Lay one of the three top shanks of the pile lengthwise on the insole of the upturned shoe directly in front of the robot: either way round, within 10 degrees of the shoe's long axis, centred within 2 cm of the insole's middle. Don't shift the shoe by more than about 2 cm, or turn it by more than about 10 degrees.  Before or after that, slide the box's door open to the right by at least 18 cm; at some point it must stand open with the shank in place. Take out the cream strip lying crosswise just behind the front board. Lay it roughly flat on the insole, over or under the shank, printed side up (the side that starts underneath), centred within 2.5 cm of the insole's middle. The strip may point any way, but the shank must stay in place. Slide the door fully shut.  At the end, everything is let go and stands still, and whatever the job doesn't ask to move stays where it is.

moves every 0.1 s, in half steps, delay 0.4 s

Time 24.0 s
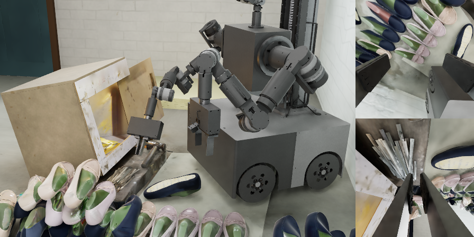C520 R456704685476582447592502462009e500632788 L524648578499600498464501593086e568620576

R501514504498504499506
R501516504498506499506
R500518506501506498500
R498516506
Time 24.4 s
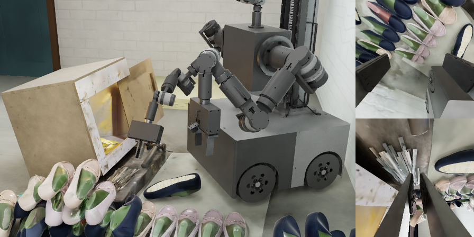C520 R456709687474582449590502457009e502634788 L524648578499600498464501593086e568620576

R499514504500504500500
R501512504
R501512503500502500500
R499510502498504499500
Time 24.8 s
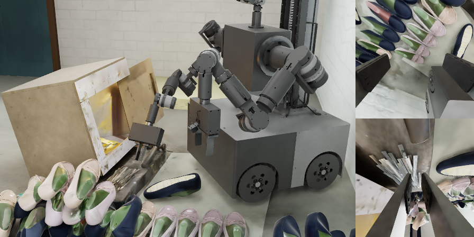C520 R455712688472582450588501453014e504636788 L524648578499600498464501593086e568620576

R499510502
R501510503500502500500
R501506503
R500504500
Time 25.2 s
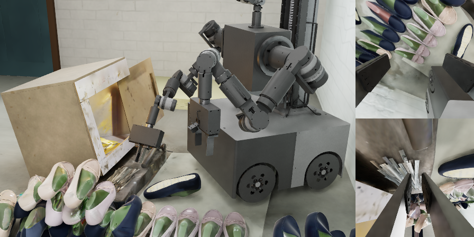C520 R455715689471581450587501451014e505637788 L524648578499600498464501593086e568620576

R500506500
R500506500
R500506500
R500506500
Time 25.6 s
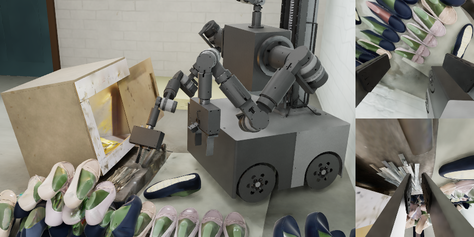C520 R455716689470581450586501450014e506637788 L524648578499600498464501593086e568620576

R500504500
R500504500
R500504500
R502504501
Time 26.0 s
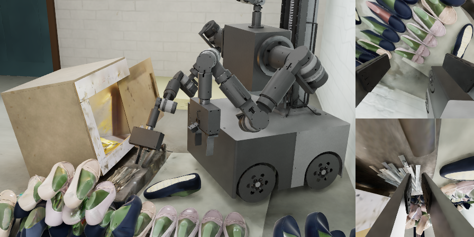C520 R455718689470581450586501450014e506638787 L524648578499600498464501593086e568620576

R502506501
R500506500
R501504498
R500504500
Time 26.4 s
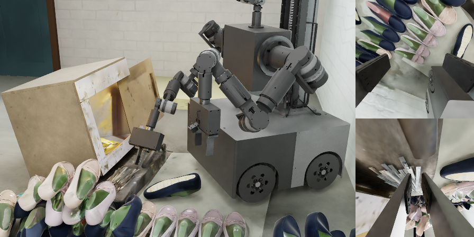C520 R455718689470581450586500450014e506638787 L524648578499600498464501593086e568620576

R500504500
R500504500
hold
hold
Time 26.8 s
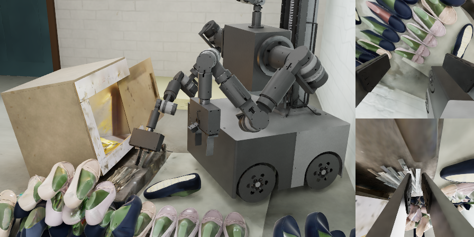C520 R455719689470581450586501450014e507638787 L524648578499600498464501593086e568620576

hold
hold
R503502499505500498505
R503504499508500495500
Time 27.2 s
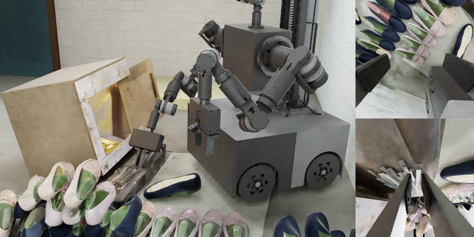C520 R455720689470581450586501450014e506638786 L524648578499600498464501593086e568620576

R503502499508500495500
R503504499511502493500
R504504499511500493500
R504502499508500495500
R503502499
R501504498
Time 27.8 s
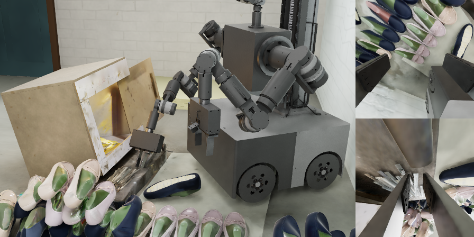C520 R456722689474586456586500449019e506636782 L524648578499600498464501593086e568620576

R500506500
R502504501
hold
R500502500
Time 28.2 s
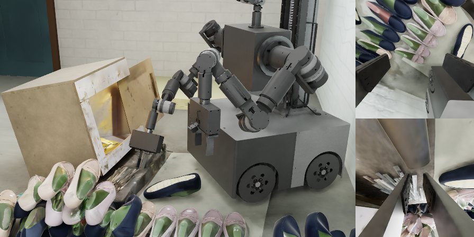C520 R457722689476588459586500449019e505634779 L524648578499600498464501593086e568620576

R500504500
R502506501
R502506501
hold
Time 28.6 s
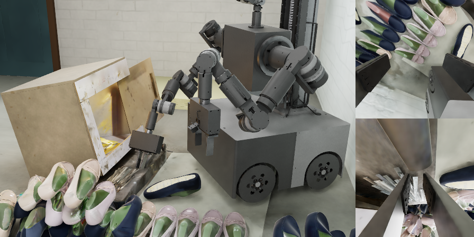C520 R457723689476588459586500449019e506634778 L524648578499600498464501593086e568620576

hold
hold
hold
hold
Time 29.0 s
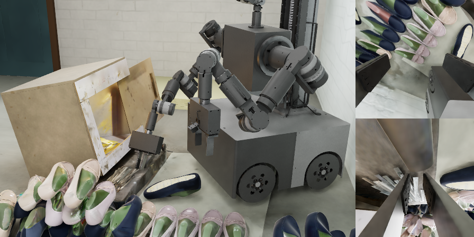C520 R456723689476588459586500449019e506634778 L524648578499600498464501593086e568620576

R499500497502500501494
R497500497502500501494
R498500495
R497500497
R499500497
R498500495
R498500495
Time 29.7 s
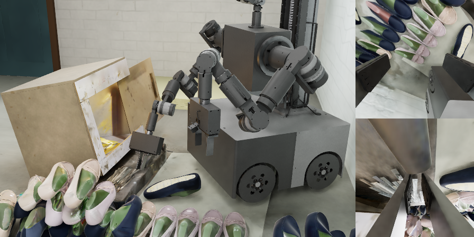C520 R457724689476588460586500449014e506634777 L524648578499600498464501593086e568620576

R498500495
R497500497
R498500495
R498500495
